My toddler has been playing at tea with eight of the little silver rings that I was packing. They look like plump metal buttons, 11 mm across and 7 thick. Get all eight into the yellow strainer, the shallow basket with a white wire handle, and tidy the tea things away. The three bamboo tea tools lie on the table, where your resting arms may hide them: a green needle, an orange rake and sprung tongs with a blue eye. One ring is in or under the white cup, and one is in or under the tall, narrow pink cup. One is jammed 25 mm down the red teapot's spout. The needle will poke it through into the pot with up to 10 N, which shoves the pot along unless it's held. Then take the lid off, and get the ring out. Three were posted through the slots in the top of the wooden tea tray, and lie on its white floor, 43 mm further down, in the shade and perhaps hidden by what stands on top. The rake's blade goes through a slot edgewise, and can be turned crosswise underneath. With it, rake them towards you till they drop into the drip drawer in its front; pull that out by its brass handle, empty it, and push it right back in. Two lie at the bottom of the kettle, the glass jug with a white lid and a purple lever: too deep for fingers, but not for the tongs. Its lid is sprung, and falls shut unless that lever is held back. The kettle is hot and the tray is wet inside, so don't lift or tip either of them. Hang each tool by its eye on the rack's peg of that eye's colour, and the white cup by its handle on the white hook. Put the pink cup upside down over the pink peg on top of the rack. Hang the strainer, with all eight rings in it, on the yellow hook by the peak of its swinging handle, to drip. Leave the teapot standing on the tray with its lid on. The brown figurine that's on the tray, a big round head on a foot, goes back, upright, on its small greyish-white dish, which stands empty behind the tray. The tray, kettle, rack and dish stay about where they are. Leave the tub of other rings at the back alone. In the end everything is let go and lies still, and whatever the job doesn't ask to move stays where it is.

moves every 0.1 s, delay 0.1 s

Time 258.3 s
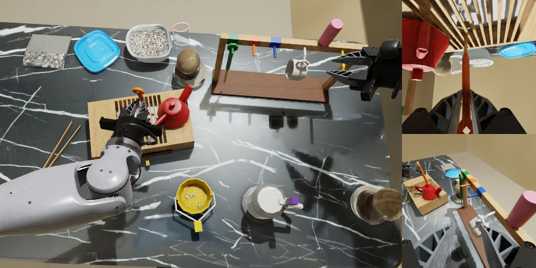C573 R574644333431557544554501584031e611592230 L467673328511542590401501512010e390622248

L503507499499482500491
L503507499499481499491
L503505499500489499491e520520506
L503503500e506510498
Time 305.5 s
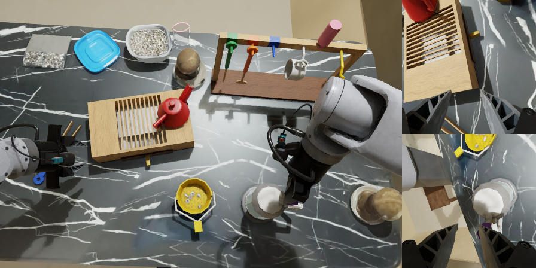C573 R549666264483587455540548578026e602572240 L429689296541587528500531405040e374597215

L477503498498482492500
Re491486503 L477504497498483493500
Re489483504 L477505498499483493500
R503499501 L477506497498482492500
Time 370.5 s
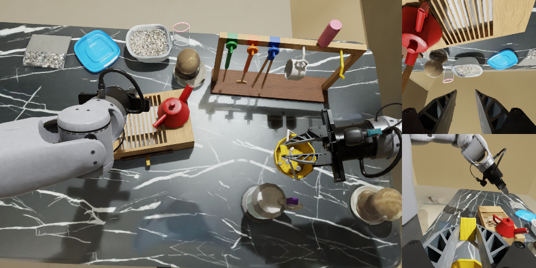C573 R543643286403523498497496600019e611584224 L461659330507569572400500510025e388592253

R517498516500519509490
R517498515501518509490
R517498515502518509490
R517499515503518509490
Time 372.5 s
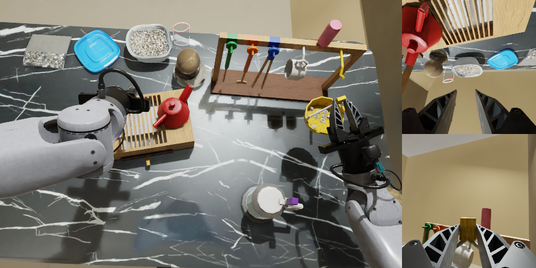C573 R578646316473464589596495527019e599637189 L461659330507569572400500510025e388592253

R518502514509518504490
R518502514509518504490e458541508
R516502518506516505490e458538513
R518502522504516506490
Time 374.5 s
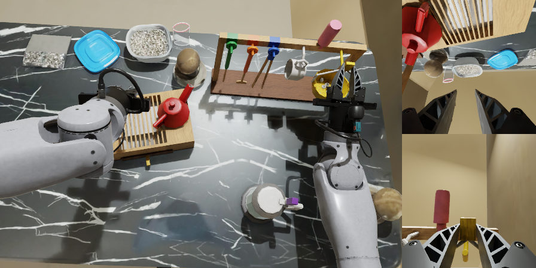C573 R591653341510466593599500490019e581657205 L461659330507569572400500510025e388592253

R500504500
hold
hold
hold
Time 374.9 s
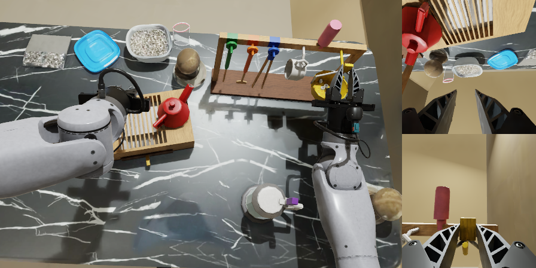C573 R591654341510466593599500490019e580657205 L461659330507569572400500510025e388592253

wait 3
R500501500
R500504500
R500504500
R500503500499500500523
R500503500499500500523
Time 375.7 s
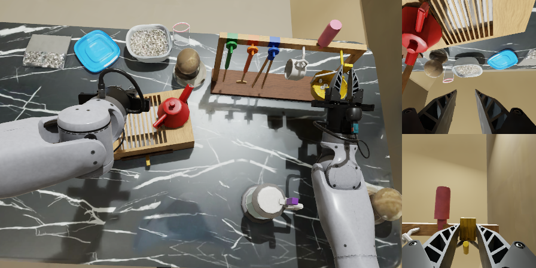C573 R591655341509465593600500490022e580658205 L461659330507569572400500510025e388592253

R500502500499500500515
hold
hold
hold
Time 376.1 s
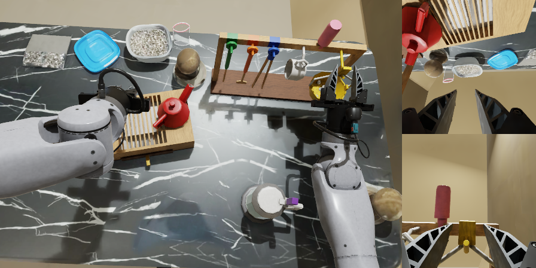C573 R590655341509466593600500490041e580658205 L461659330507569572400500510025e388592253

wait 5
R500504489
R499507480
R500509478
R500505487
R500504490
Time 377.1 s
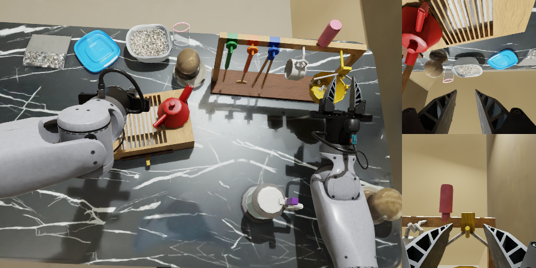C573 R590657335509466594600501490041e580657200 L461659330507569572400500510025e388592253

R500502489
R500504489
R501503491
R501502492
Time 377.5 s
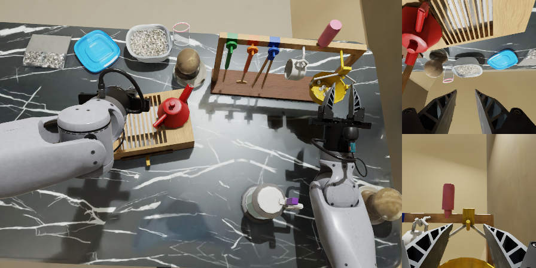C573 R589659331509466594600501490041e580657196 L461659330507569572400500510025e388592253

R501501494
R500501495
R500500495
R501500495
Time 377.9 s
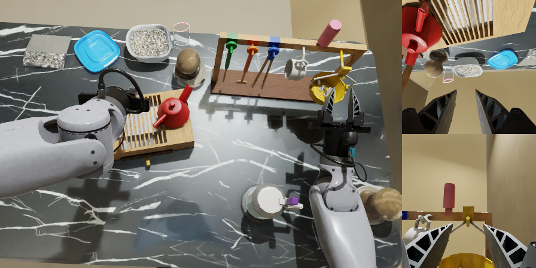C573 R589660328509466594600500490041e580656194 L461659330507569572400500510025e388592253

R501500495
R501500497
hold
hold
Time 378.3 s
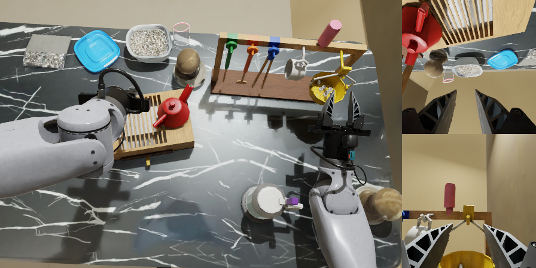C573 R589661327509466594600501490041e580656193 L461659330507569572400500510025e388592253

hold
hold
hold
hold
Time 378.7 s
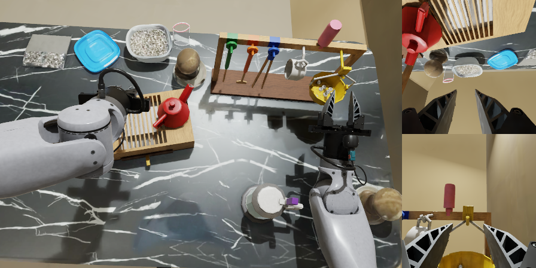C573 R589661327509466594600500490041e580656193 L461659330507569572400500510025e388592253

hold
hold
hold
hold
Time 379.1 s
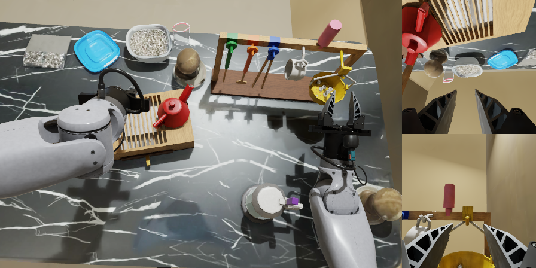C573 R589661327509466594600500490041e580656193 L461659330507569572400500510025e388592253

hold
hold
hold
hold
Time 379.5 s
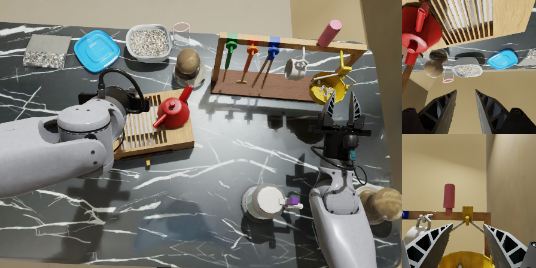C573 R589661327509466594600500490041e580656193 L461659330507569572400500510025e388592253

done
